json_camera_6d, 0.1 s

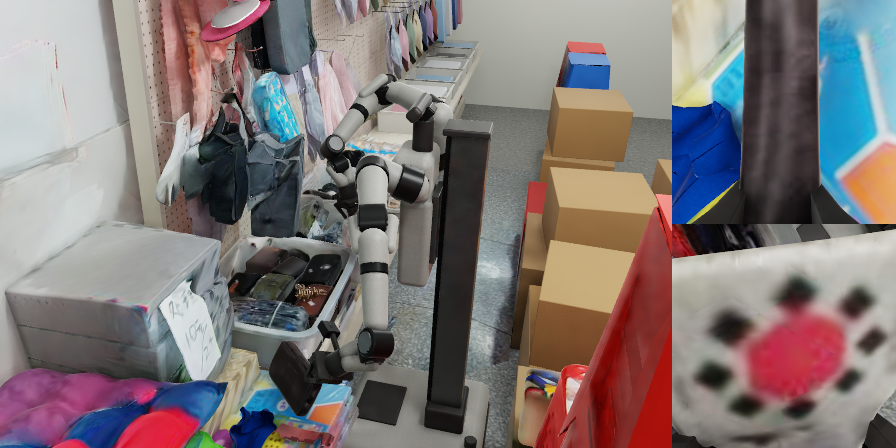R 56 -10 2064, 18 88 44, 56 27 -78, 50. L -58 368 1538, -61 47 64, 78 20 60, 22. Camera 1750, 0 -90 -43
{"right": {"position": [0.056, -0.010, 2.064], "rotation": [0.806, -0.388, 0.446, 0.563, 0.274, -0.780], "gripper": 0.050}, "left": {"position": [-0.058, 0.368, 1.538], "rotation": [-0.153, -0.863, 0.481, 0.777, 0.196, 0.598], "gripper": 0.022}}

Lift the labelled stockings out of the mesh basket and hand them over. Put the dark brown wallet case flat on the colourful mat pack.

{"right": {"position": [0.054, 0.002, 2.039], "rotation": [0.744, -0.415, 0.524, 0.641, 0.223, -0.734], "gripper": 0.044}, "left": {"position": [-0.062, 0.385, 1.555], "rotation": [-0.150, -0.865, 0.480, 0.779, 0.196, 0.596], "gripper": 0.014}}
